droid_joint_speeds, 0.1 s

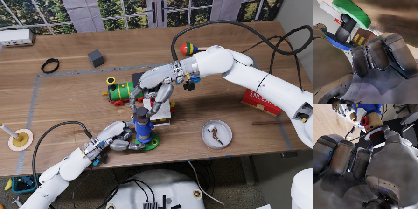R joints -8 -51 -63 -90 19 44 46, 389 -5 241, -59 40 -70, -57 -82 1, 30, tips -45 -150 226, -43 -190 227, -17 -148 123, 4 -150 118, 19 -160 112. L joints 49 36 39 -64 10 -58 1, 385 2 53, -26 -87 -42, 96 -29 1, 54, tips -74 129 225, -76 197 225, -34 144 125, -13 145 122, 3 153 113. Camera 44 12 879, 50 -9 -86, -17 -98 0

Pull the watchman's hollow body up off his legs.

[0.02, -0.01, 0.01, -0.01, 0.02, 0.00, 0.01, 1.00, 0.000, 0.000, 0.000, 0.000, 0.000, 0.000, 0.000, 0.000, 0.000, 0.000, 0.000, 0.000, 0.000, 0.000, 0.000, 0.00, 0.00, 0.00, 0.00, 0.00, 0.00, 0.00, 0.88, 0.000, 0.000, 0.000, 0.000, 0.000, 0.000, 0.000, 0.000, 0.000, 0.000, 0.000, 0.000, 0.000, 0.000, 0.000]
